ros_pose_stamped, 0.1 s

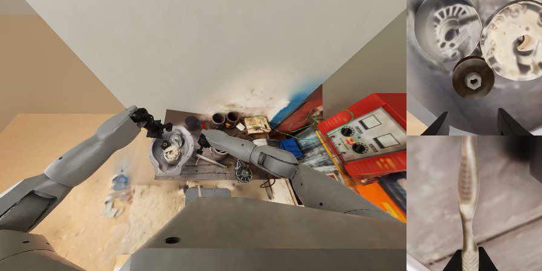R 494 45 17, 0 1 -100, 45 89 1, 12. L 463 315 279, 0 -17 -99, -100 0 0, 35. Base. Camera 159 61 908, 44 0 -90, 0 -100 0
right_pose: {position: {x: 0.4942, y: 0.0448, z: 0.0167}, orientation: {x: 0.233, y: 0.972, z: 0.004, w: 0.001}}
right_gripper: {position: 0.0124}
left_pose: {position: {x: 0.4629, y: 0.3145, z: 0.2795}, orientation: {x: 0.705, y: -0.704, z: 0.060, w: 0.060}}
left_gripper: {position: 0.0345}
base: {forward: 0.0000, left: 0.0000, turn_left: 0.000}

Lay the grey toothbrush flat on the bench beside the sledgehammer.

right_pose: {position: {x: 0.4995, y: 0.0446, z: 0.0165}, orientation: {x: 0.217, y: 0.976, z: 0.001, w: 0.006}}
right_gripper: {position: 0.0000}
left_gripper: {position: 0.0344}
